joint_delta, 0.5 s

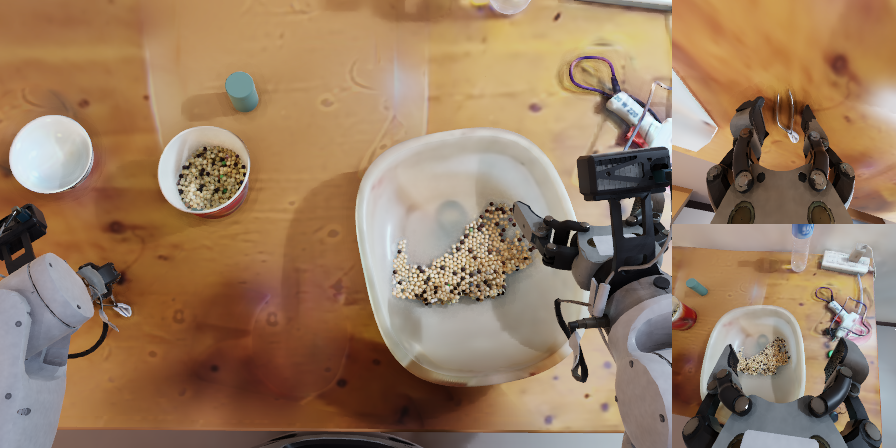R joints -90 -80 92 -127 -76 -3 64, 451 -233 217, 80 14 -59, 16 -99 -2, 121. L joints 83 -72 -85 -96 72 42 -76, 367 341 14, 21 15 -97, 58 -81 0, 46. Camera 279 -4 855, 21 2 -98, 3 -100 -2

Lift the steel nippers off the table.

L498497498507498497507499
